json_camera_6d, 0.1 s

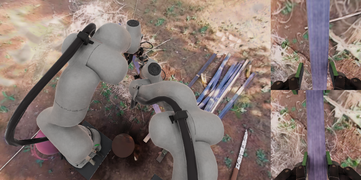R 45 -103 1086, -15 1 99, 94 -32 14, 38. L -11 -229 1125, 0 40 92, 93 -33 14, 57. Camera 1087, 0 -40 -92
{"right": {"position": [0.045, -0.103, 1.086], "rotation": [-0.320, -0.946, -0.043, 0.936, -0.323, 0.143], "gripper": 0.038}, "left": {"position": [-0.011, -0.229, 1.125], "rotation": [-0.361, -0.857, 0.369, 0.933, -0.331, 0.143], "gripper": 0.057}}

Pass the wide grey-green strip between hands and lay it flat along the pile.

{"right": {"position": [0.040, -0.105, 1.083], "rotation": [-0.327, -0.944, -0.053, 0.932, -0.331, 0.145], "gripper": 0.000}, "left": {"position": [-0.011, -0.228, 1.125], "rotation": [-0.361, -0.856, 0.369, 0.932, -0.331, 0.144], "gripper": 0.057}}
